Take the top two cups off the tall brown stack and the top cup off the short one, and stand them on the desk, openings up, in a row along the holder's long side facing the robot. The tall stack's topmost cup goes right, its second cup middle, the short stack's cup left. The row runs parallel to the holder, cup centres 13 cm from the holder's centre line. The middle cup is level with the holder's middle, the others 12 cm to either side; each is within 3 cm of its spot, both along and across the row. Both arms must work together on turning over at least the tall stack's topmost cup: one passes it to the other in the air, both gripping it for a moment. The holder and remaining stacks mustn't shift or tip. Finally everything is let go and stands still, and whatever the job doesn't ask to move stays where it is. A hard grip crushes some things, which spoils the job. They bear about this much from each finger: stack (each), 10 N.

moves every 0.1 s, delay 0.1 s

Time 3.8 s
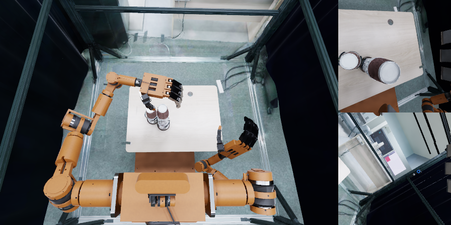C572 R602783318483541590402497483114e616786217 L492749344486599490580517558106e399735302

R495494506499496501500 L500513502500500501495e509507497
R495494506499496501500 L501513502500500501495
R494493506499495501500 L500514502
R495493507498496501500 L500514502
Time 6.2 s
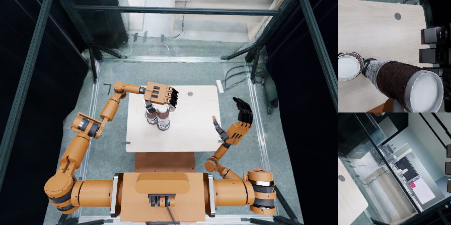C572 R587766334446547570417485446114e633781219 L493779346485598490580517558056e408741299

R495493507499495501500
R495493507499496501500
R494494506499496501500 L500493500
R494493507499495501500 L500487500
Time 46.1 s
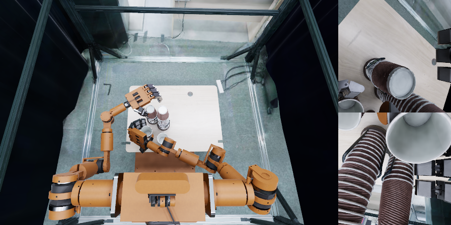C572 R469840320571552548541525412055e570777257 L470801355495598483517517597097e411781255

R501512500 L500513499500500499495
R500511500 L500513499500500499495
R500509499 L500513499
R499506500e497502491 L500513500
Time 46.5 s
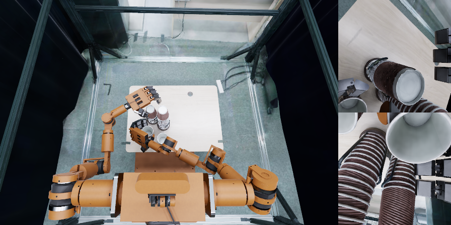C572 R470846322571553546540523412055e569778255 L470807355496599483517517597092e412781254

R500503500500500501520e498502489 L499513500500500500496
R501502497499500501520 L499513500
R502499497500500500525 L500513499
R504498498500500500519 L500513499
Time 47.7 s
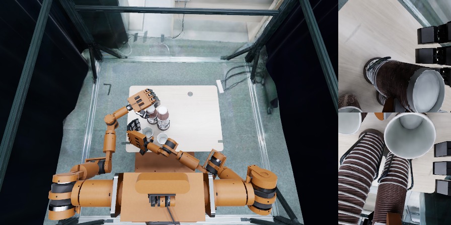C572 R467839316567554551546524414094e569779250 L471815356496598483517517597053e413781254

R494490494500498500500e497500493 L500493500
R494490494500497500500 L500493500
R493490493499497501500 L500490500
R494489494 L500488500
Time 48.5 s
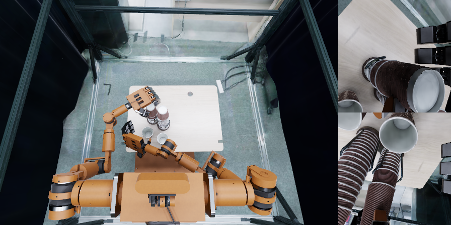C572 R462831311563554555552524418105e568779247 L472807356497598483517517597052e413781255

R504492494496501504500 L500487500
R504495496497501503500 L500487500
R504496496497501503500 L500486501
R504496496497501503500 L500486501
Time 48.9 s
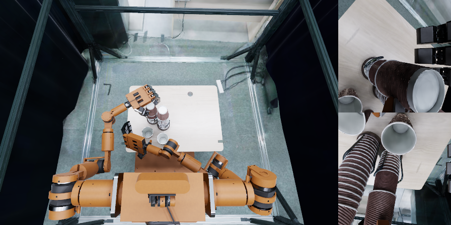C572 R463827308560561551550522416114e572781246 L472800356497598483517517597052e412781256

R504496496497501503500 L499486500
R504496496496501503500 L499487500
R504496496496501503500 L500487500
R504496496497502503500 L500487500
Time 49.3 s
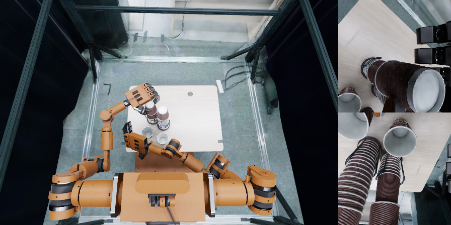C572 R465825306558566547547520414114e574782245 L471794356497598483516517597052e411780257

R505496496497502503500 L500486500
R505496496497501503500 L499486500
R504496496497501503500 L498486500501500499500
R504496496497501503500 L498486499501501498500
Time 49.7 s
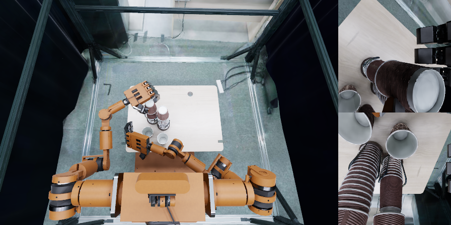C572 R467823305556571543545518412114e577783244 L471789356497599483517517597052e411780258

R504496496497501503500 L497487498501501497500
R504496496497501503500 L496487498502501497500
R504496496497501503500 L495488497502501496500
R504496496497501502500 L495488496502501495500
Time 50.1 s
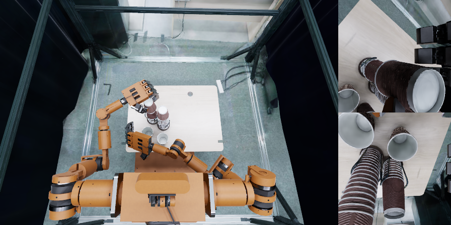C572 R468821303553575539543516411114e579784242 L470783355501599486519514597052e410780259

R504496496497501503500 L494488496502502496500
R504496496497501503500e509502503 L494487496502502496500
R505496496497501503500e509502504 L494487496502501495500
R505495497497501503500 L495488496502501495500
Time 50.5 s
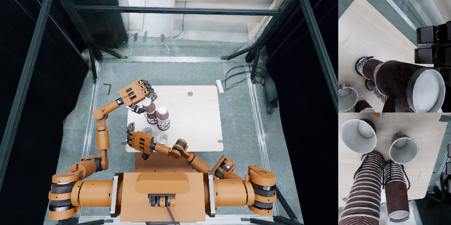C572 R470819302550580533540513409114e582785242 L468778353507599488522510597052e408780258

R504496497497501503500 L495489497502502496500
R504496496497501503500 L494488497503502496500
R504496496497501503500 L494488496503501495500
R504496496497502503500 L494488496502501495500
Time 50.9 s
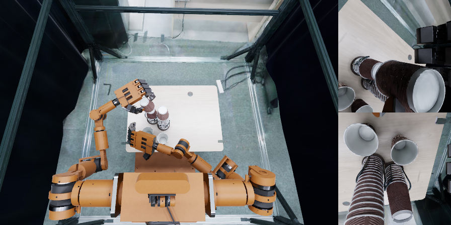C572 R472817300548582530539511409114e584785242 L466773352512599491524505597052e408780258

R504496496497502503500 L495488496502502496500
R504495496497501503500e508501502 L495487496502502496500
R505496496497501503500e509501504 L495488496502501495500
R505496497497501503500 L494488497503501495500
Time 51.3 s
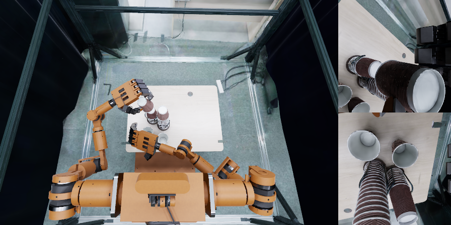C572 R473816298544586525536508407114e587786240 L463768350519598494526501596052e407781258

R504496497497501503500 L494487497503501495500
R504495496497501503500 L494487496502501496500
R504495496497501502500 L495488496502502496500
R504496496497501503500 L495488496502502495500
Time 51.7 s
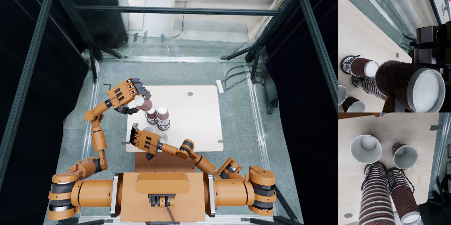C572 R475813297541589520534506406114e590787240 L460762349526596498528495596052e407781258

R504496496497501503500 L494488496502501495500
R504496496497501503500 L494488497502501496500
R504496496497501503500 L495488497502502496500
R504496496496501503500 L495488496503502495500
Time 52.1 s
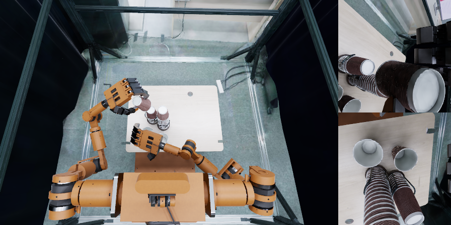C572 R477811295537592516533503406114e592787238 L458757347533595500530490595052e407781258

R504496497497501503500 L494488496503501495500
R504496496497501503500 L494487496502501495500
R504496496497501503500 L495488496502502496500
R504496496497501503500 L495488496502502496500
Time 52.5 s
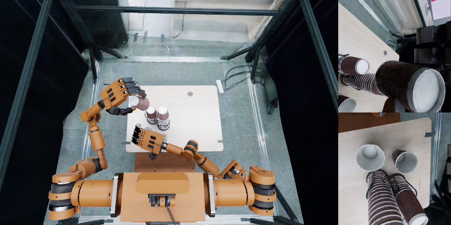C572 R479810293533594510531499405114e595787237 L456752345539592503531484594052e406781259

R504496496497501503500 L494488497502501496500
R504496496497502503500 L494488497502501495500
R504495496497502503500 L495488496503501495500
R504495496497501503500 L495488496503501496500
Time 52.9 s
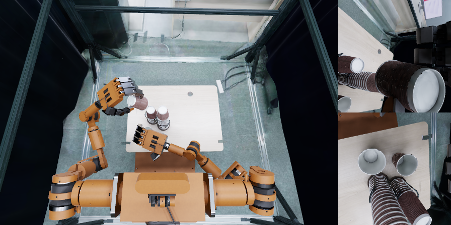C572 R480808291529596505529496404114e597788234 L453747344545589505531479593052e406780259

R504496496497501503500 L494487496502502496500
R504496496497501503500 L494487497502502495500
R504496496497501503500 L494488497502501495500
R504496496497501503500 L494488496502501496500
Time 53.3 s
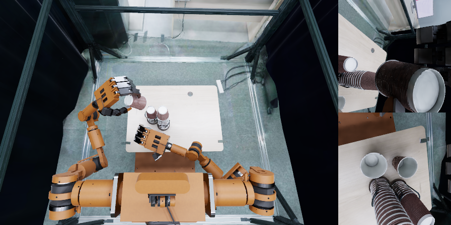C572 R482806290525597501528493404114e599788233 L451742342551586507532474591052e407780261

R504496496496501503500 L495488496503502496500
R504496497497501503500 L495489497503502496500
R503497498 L497493498501501497500
R502498498498501501500 L497493498501500497500
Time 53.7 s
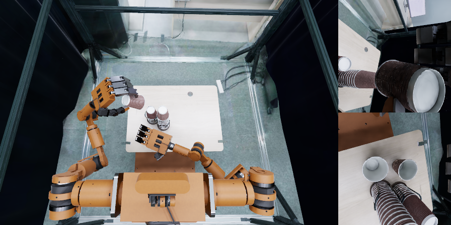C572 R484804288521598496527491404114e601788231 L449738341555583508532470590052e407779262

R502497497497501502500 L496492497502501497500
R503497498 L496492498501501497500
R503495497498501502500 L496491498501501497500
R504493496497501503500 L495489497502501496500
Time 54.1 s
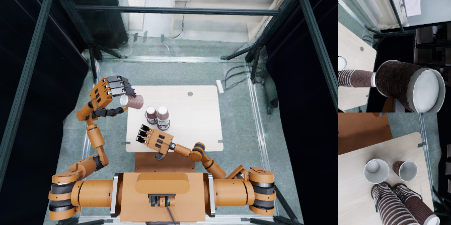C572 R485803287518598493526488404114e602788230 L447734340559580509532466589052e408779262

R504492496497501503500 L494487496503501495500
R504492496497501503500 L494488496503502495500
R504492496497501503500 L494487496502502496500
R504492496497501503500 L495487496502501496500
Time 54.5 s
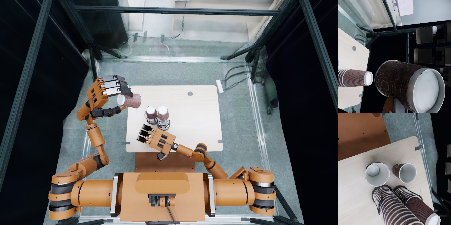C572 R486799286514598488525485404114e604788228 L445729338565575510531461587052e408778264

R502495498 L497493498502500497500
hold
hold
hold
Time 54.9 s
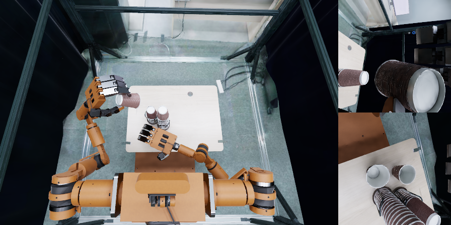C572 R487797285511598486525484404114e604788227 L444727338567573511530459586052e409778264

hold
R500500501e499500501
R499500504498501501500e498500505
R497499509495502501500e497500511
R496498513493502502500e495500518
R495495519492503503500e495499522
R494493522489504504500e494498527
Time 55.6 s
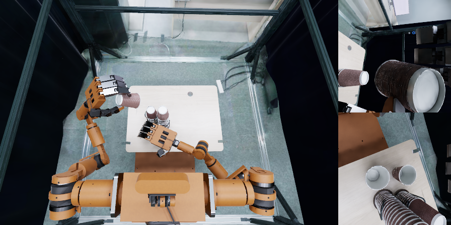C572 R486797289509597477523475406114e603788232 L444727338567573512530459586052e409778264

R493489526488504504500e492497531
R492486530487504505500e491495534
R491482532486505506500e492493536
R490476534485506507500e492491537
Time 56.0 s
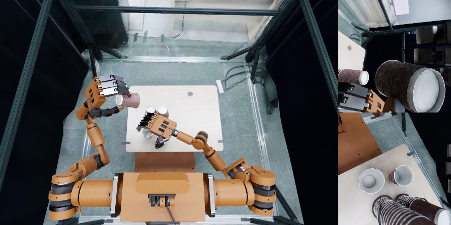C572 R482792300499590457519458411114e600786245 L444727338567573512530459586052e409778264

R489471536484506508500e491489538
R489466537484507508500e490486539
R489462538484507509500e491484538
R489457539484507510500e490481538
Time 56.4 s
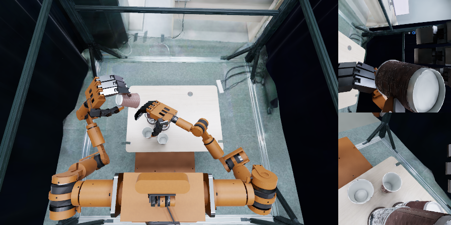C572 R478781313485577438517440421114e597782259 L444727338567573512530459586052e409778264

R489453538484507510500e490479537
R490452537484506510500e490478535
R491450536485506510500e491477533
R491450534486506511500e492477529
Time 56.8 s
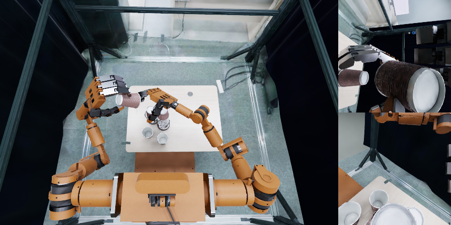C572 R473762329468556424520425436114e592774274 L444727338567573512530459586052e409778264

R492452531487506510500e492478525
R494453527489505509500e492478523
R496459524490504508500e494480519
R496465520491503507500e495483516
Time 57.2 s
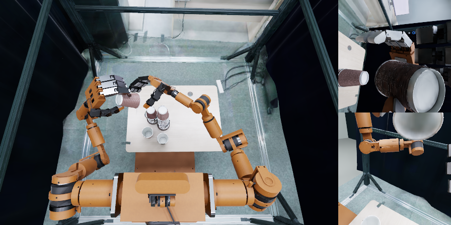C572 R470741342454533418527417451114e589764285 L444727338567573512530459586052e409778264

R497472515493503506500e496486512
R498478511495502504500e497490508
R499488506498501502500e498494505
R500496502e500498502
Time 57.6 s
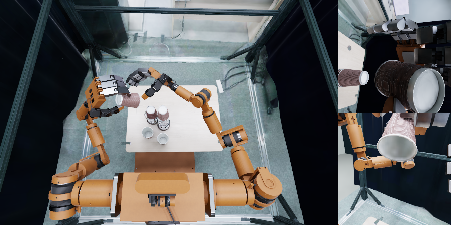C572 R469728349448519417533415459114e587758291 L444727338567573512530459586052e409778264

hold
hold
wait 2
R497501495
R495503490
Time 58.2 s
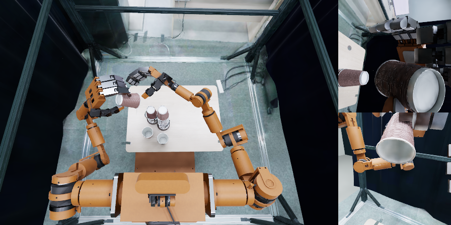C572 R468726350447518417534415460114e587758291 L444727338567573512530458586052e409778264

R495505488
R495505488
R495505489500500499494e490508489
R494505489500500499494e489508489
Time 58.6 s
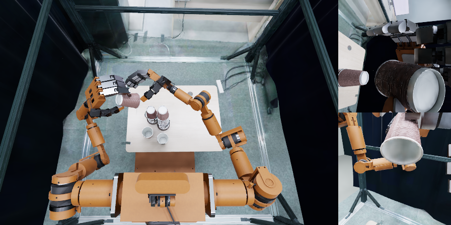C572 R467727346446518417534415460114e586760289 L444727338567573512530458586052e409778264

R496503493
R496503494500500500494
R495504493500500500495
R496504494
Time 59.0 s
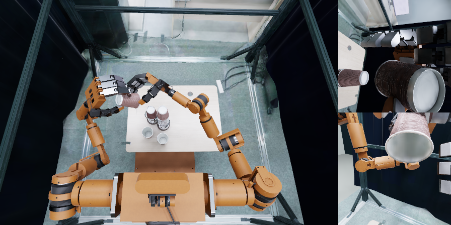C572 R464730342447519417533414460103e583763286 L444727338567573512530458586052e409778264

R496503494500500500494
R496503494500500500495
R496503495
R496503496
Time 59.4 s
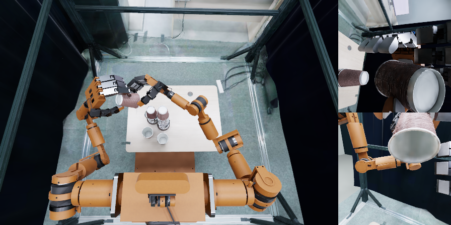C572 R463731339447518417533415460098e582764284 L444727338567573512530458586052e409778264

R497502496500500500495
R497502496500500500495
R497502496
R497502497
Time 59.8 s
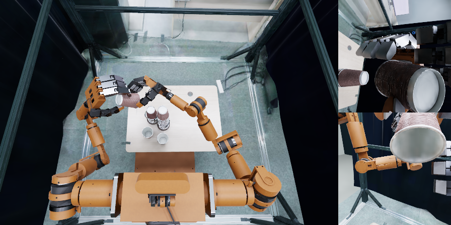C572 R462731338447518417533415460092e581765283 L444727338567573512530458586052e409778264

R498502497
R498502497
R498502498
R498501500500500500488e504498504
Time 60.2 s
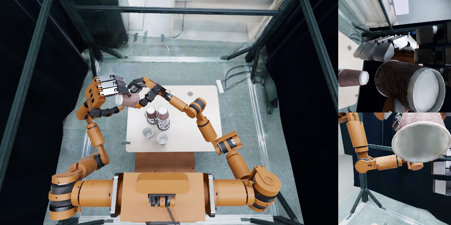C572 R461732337447518417533415460092e581765282 L444727338567573512530458586052e409778264

R498500501500500500488e504497506
R498501501
hold
R499500501500500500488
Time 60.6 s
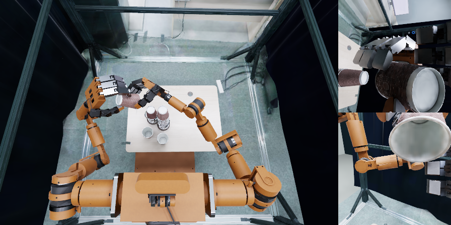C572 R459733336447519417533415460079e581765283 L444726337567573512531458586052e409778264

R498500501500500500488
R498500502
R498500502
R498500501500500500488
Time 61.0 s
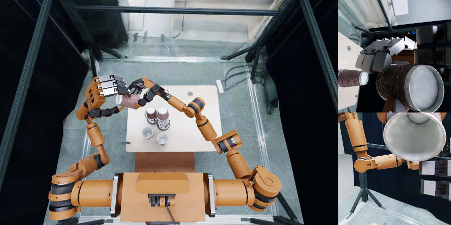C572 R459733337447519417532414460067e581764283 L444726338567573512530458586052e409778264

R498500501500500500488
R499500501
R499500501
hold
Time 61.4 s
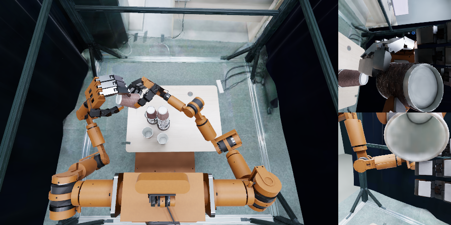C572 R458733338447519417532414460055e581764283 L444726338567573512530458586052e409778264

hold
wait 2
L500501500500501500521
L499501500500500500521
L497503499500500500523
